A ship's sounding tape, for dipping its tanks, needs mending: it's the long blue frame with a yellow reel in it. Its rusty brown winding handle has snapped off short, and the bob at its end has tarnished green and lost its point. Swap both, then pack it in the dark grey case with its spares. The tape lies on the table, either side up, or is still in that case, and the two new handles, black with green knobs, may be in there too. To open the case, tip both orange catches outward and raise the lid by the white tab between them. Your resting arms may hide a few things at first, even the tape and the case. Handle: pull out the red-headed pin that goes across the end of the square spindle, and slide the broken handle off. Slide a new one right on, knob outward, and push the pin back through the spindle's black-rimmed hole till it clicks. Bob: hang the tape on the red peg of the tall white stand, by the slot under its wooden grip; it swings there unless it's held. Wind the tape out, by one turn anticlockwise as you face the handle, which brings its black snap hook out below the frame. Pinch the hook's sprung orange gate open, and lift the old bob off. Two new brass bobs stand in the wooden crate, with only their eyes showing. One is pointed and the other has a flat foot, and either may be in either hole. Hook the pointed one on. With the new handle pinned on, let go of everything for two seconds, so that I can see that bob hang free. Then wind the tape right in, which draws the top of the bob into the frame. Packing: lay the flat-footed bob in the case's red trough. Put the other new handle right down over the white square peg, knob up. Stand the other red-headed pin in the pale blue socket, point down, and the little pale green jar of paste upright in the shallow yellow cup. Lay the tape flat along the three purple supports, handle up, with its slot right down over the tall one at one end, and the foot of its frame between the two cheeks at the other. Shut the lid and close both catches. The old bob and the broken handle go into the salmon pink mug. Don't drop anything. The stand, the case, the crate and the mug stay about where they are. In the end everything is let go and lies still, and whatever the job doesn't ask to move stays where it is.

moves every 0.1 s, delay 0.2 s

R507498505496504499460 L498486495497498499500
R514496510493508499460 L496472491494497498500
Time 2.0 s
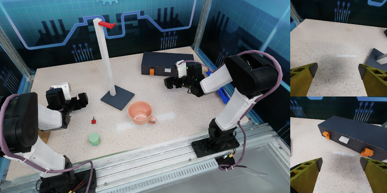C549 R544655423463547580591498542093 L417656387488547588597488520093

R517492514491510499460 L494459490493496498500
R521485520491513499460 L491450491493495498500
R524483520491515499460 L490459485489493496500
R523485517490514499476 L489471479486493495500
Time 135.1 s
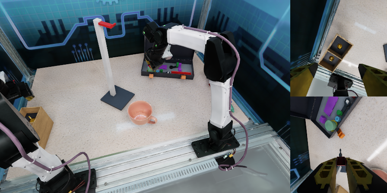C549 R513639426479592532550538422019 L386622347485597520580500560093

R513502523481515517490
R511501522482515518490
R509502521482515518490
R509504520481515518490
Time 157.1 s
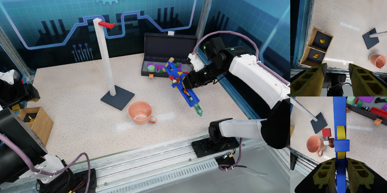C549 R549631382451582529580530552023 L403618346506593537587477543050

R463459497510489524490 L541491502512514487500
R461459496510488526490 L545489502513515486500
R459460494509487528490 L548487503515516485500
R464463496510488525490 L541490501512513487500
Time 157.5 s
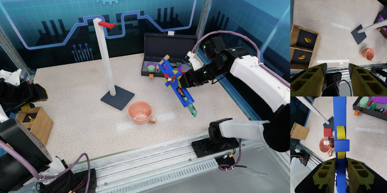C549 R542626378437574524572543555023 L413616346520587544588464531050

R462462492509487527490 L544487501514514486500
R460459491509487530490 L548486501515515485500
R465461492510488526490 L541489501513513486500
R463457490510487528490 L543486500514513485500
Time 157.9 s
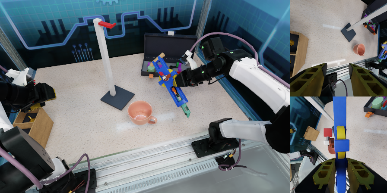C549 R535624376426564519562555557023 L423614346534580550587453517050

R461453489510486531490 L546484501515514484500
R466456490511487527490 L540486501513513486500
R466453488510487529490 L541484501515513486500
R464448487511486532490 L543482502516514484500
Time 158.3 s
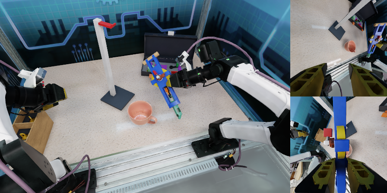C549 R527621373415552513549566557023 L435612346549571552582443502050

R470451488512487529490 L537485502514512486500
R469448484512486530490 L538482503515511485500
R467442484512486533490 L540480504517512484500
R472446484514487529490 L534483503514510486500
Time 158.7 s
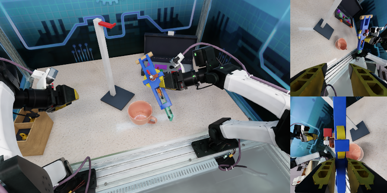C549 R520619370408538506535575556023 L446610345562560551575435486050

R472444483513487531490 L535479504515511484500
R471442484513488533490 L538478505516512483500
R477447485513490529490 L533481504514511485500
R479445483513490530490 L531478503515510485500
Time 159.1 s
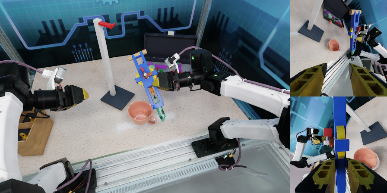C549 R512615367402522499518582555023 L456608344573548549565430472050

R481440484515491531490 L529476505515509486500
R481441483515491532490 L531478503514511486500
R489446485516494527490 L522478503512509489500
R494446487516496527490 L518478504512507490500
